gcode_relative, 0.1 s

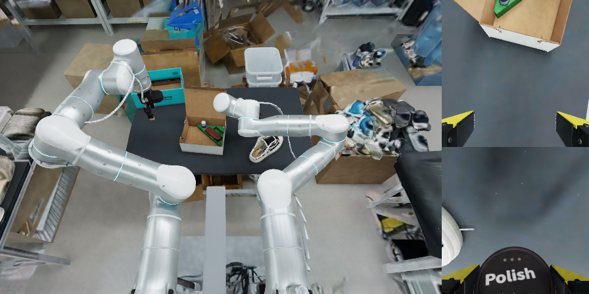R 819 -233 103, 34 -56 -76, 87 50 2, 70. L 739 392 270, 0 0 -100, -99 -12 0, 85. Camera -117 -18 1266, 53 2 -85, 0 -100 -2

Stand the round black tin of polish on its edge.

T1 G91 G1 X0.7 Y0.8 Z-4.9 A-0.2 B0.0 C0.2 S29.0
T2 G91 G1 X0.0 Y0.0 Z0.0 A0.0 B0.0 C0.0 S85.1
